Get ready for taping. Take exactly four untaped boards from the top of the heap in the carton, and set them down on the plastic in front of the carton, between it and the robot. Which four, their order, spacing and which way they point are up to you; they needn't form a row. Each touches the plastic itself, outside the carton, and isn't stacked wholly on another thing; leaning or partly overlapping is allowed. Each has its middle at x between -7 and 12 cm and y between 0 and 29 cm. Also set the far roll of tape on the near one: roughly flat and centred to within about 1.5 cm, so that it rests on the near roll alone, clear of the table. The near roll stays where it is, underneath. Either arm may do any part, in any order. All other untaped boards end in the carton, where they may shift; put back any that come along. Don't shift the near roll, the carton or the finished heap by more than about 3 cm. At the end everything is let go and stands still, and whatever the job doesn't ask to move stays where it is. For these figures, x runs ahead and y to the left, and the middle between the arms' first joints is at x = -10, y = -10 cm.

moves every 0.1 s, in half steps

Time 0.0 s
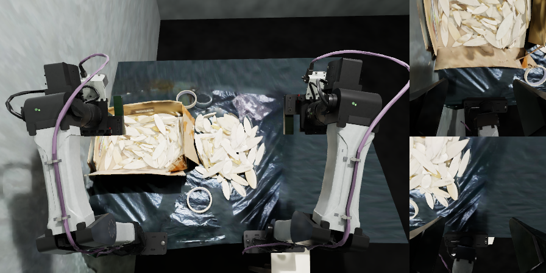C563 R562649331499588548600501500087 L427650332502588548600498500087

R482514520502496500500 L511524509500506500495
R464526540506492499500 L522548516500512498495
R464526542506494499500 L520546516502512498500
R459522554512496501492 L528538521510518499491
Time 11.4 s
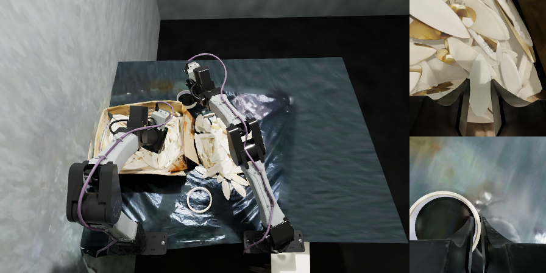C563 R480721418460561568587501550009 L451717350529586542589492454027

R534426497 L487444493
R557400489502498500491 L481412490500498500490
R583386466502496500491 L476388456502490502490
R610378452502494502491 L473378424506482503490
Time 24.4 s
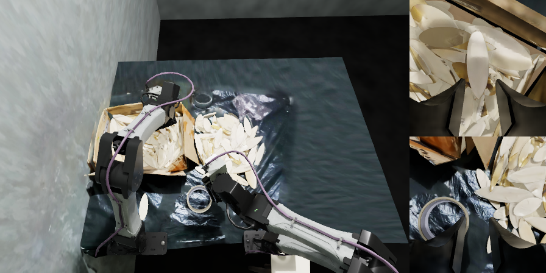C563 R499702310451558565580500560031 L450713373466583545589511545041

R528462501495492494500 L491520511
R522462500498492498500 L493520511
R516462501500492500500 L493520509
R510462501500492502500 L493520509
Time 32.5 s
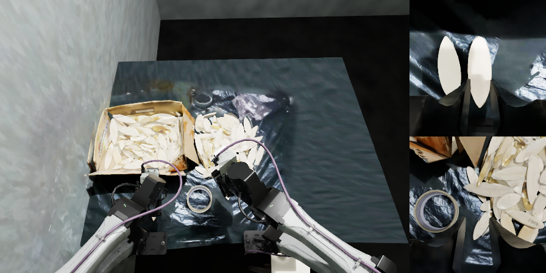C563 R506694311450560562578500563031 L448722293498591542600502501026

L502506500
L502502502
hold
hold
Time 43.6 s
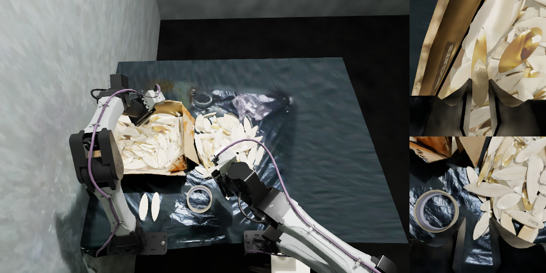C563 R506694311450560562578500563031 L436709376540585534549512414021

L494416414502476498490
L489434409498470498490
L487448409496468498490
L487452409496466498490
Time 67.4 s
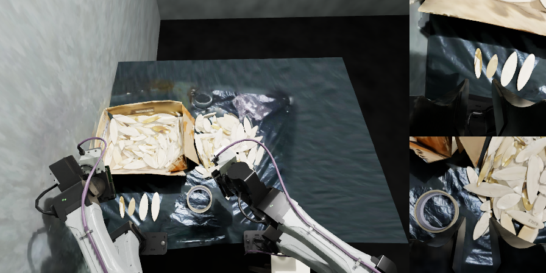C563 R506694311450560562578500563031 L416692299490588547598500521030

hold
hold
hold
hold
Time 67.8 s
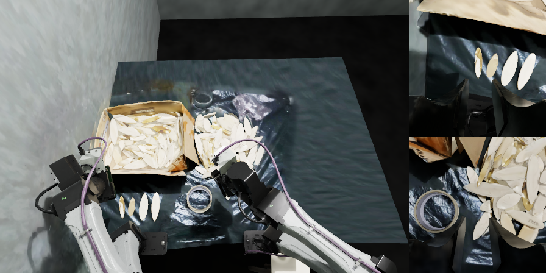C563 R506694311450560562578500563031 L416692299490588546598500521030

hold
hold
hold
hold
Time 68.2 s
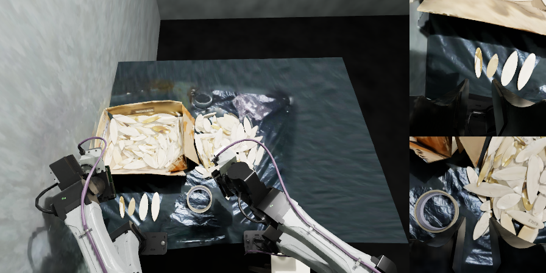C563 R506694311450560562578500563031 L416692299490588546598500521030

hold
hold
hold
hold
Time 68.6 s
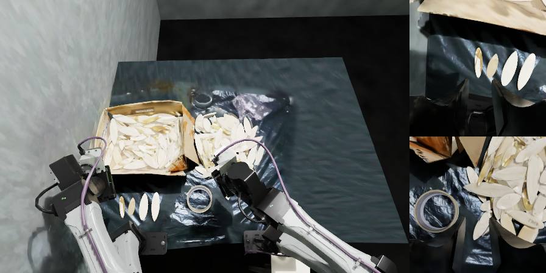C563 R506694311450560562578500563031 L416692299490588546598500521030

hold
hold
hold
hold
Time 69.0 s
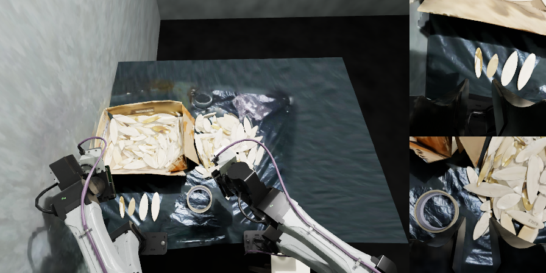C563 R506694311450560562578500563031 L416692299490588546598500521030

done
